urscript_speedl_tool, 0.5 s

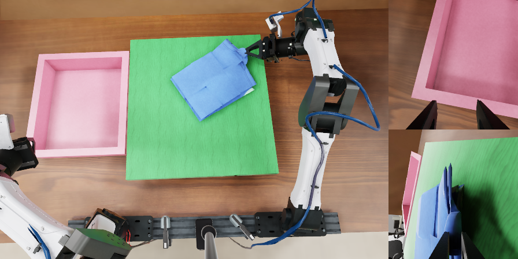R 162 769 505, -92 38 11, 39 88 28, 12. L -430 674 182, -14 77 62, 98 0 22, 32. Camera 885, -1 95 31, 100 1 0

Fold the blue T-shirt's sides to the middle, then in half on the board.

speedl(in_tool([-0.002, 0.004, 0.000, -0.01, 0.00, -0.01]), a=5) # right
rq_move(255) # right
speedl(in_tool([0.000, 0.000, 0.000, 0.00, 0.00, 0.00]), a=5) # left
rq_move(165) # left
